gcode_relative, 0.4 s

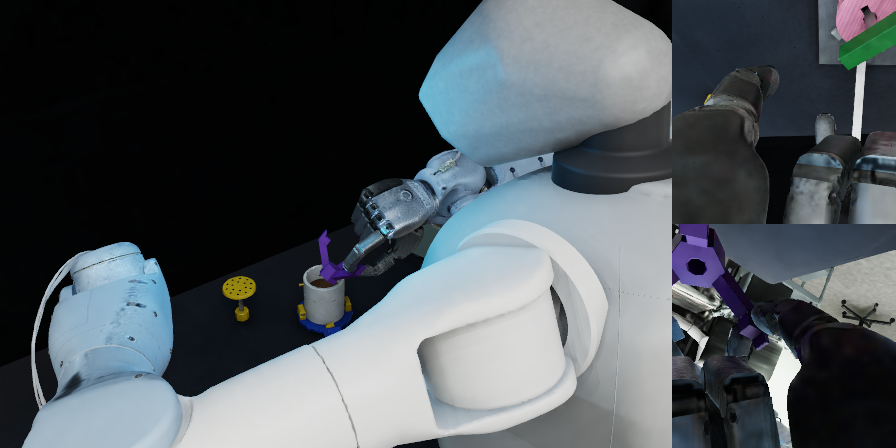R 329 42 234, 18 68 -72, -22 -68 -70, 7, tips -48 -85 193, -45 -98 193, -27 -76 98, -7 -80 92, 11 -87 83. L 489 343 156, 0 -9 -100, 94 34 -3, 43, tips -52 71 198, -50 122 199, -22 76 100, -3 78 94, 16 85 83. Camera -194 547 797, 63 -56 -55, -66 -75 0

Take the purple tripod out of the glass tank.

T1 G91 G1 X0.0 Y0.0 Z0.0 A0.0 B0.0 C0.0 S0.0
T2 G91 G1 X-20.9 Y-43.4 Z41.3 A-7.1 B3.5 C1.5 S45.3
